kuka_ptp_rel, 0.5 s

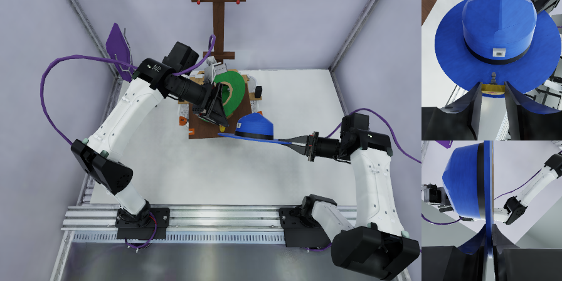R joints -17 55 51 -73 -72 69, 174 -175 280, 34 89 -32, -83 13 -54, 4. L joints -33 99 110 -69 49 -11, 230 5 315, -10 -83 -55, -53 -42 73, 28. Camera -117 18 842, 47 4 -88, 0 -100 -4

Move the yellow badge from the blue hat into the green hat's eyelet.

R: PTP_REL {A1 0.00, A2 0.02, A3 0.00, A4 0.00, A5 0.04, A6 0.12}
R: GRIP(0.0)
L: PTP_REL {A1 -0.03, A2 0.07, A3 0.02, A4 -0.02, A5 0.06, A6 -0.08}
L: GRIP(0.0)
